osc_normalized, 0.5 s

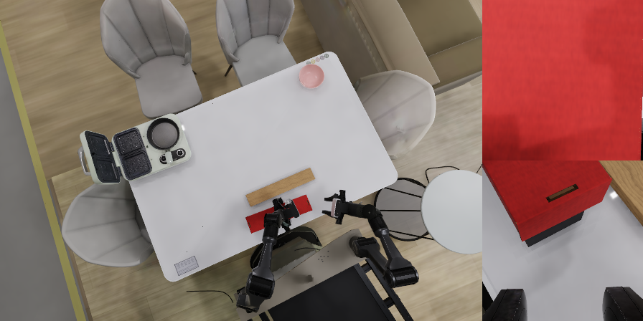R 231 -215 101, 39 52 -76, 84 -54 7, 41. L 286 -32 73, -3 -41 -91, -100 7 0, 79. Camera 401 135 1497, 13 -5 -99, -42 -91 -1

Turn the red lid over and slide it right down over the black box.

[0.000, 0.000, 0.000, 0.000, 0.000, 0.000, 0.03, -0.003, -0.004, -0.074, 0.000, 0.000, 0.000, -0.75]
